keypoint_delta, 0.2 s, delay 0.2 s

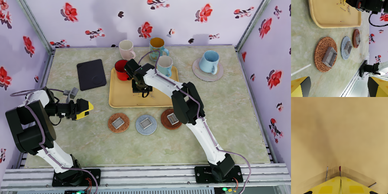R -15 938 595, 0 96 30, 100 0 2, 0. L -255 838 421, 86 47 21, 49 -87 -5, 68. Camera 955, 0 86 51, 100 0 0

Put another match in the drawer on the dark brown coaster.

R513467499497497509488498509 L500500500
